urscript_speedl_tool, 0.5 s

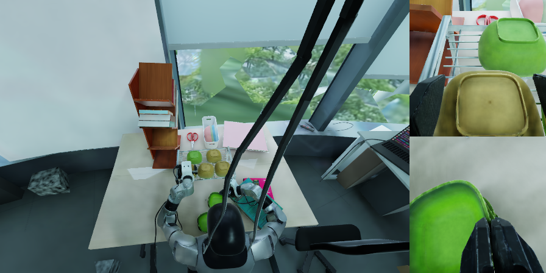R 80 940 418, -83 54 14, 38 36 85, 4. L -103 817 520, -8 36 93, 100 0 9, 69. Camera 1021, -1 74 67, 100 1 0

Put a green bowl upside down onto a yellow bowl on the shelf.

speedl(in_tool([0.099, -0.040, -0.073, 0.08, 0.22, 0.05]), a=5) # right
rq_move(255) # right
speedl(in_tool([0.063, 0.009, -0.027, -0.15, 0.24, -0.25]), a=5) # left
rq_move(46) # left
